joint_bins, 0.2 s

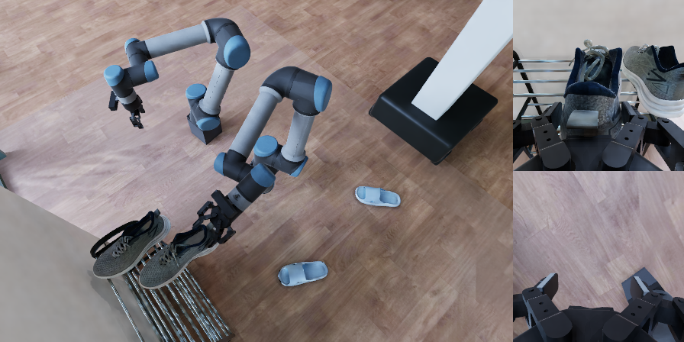R joints -204 -116 117 -89 -89 18, 329 -245 457, -3 2 -100, -67 -75 0, 85. L joints -166 -101 115 -166 -111 11, 520 434 638, 89 -13 -44, -15 -99 0, 68. Camera 586 734 1582, -34 -31 -89, -68 73 0

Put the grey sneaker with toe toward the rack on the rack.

128 128 128 128 128 128 255 119 143 120 119 136 123 84
